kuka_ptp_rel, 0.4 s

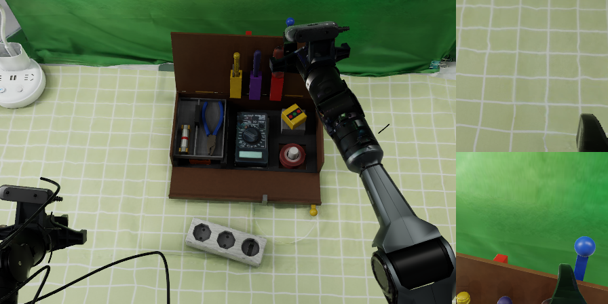R joints 21 121 -110 -21 11 23, 608 -80 273, 90 28 -34, 30 -95 0, 37. L joints 12 55 -39 -11 45 20, 246 332 172, 56 0 -83, 1 -100 1, 23. Camera 11 9 1027, 42 3 -91, 7 -100 0

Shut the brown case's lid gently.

R: PTP_REL {A1 -0.46, A2 4.57, A3 -7.08, A4 5.81, A5 2.08, A6 -5.73}
R: GRIP(37.9)
L: GRIP(23.1)
